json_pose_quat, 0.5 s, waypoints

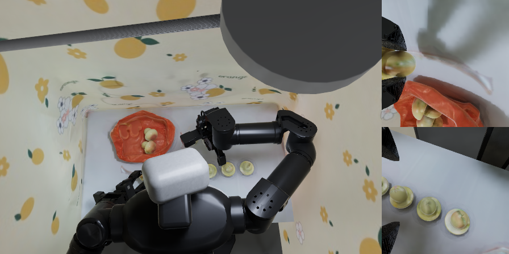R 234 -154 180, -43 -8 -90, 82 37 -43, 92. L 195 176 63, 53 -45 -72, 84 18 51, 41. Camera 6 -47 1377, 30 -1 -95, -7 -100 -1
{"right": {"position": [0.234, -0.154, 0.180], "rotation": [0.162, -0.538, -0.812, 0.158], "gripper": 0.092}, "left": {"position": [0.195, 0.176, 0.063], "rotation": [0.375, 0.642, 0.669, 0.020], "gripper": 0.041}}

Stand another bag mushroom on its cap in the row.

{"right": {"rotation": [0.162, -0.539, -0.812, 0.158]}, "left": {"position": [0.197, 0.132, 0.067], "rotation": [0.424, 0.772, 0.447, 0.157], "gripper": 0.025}}
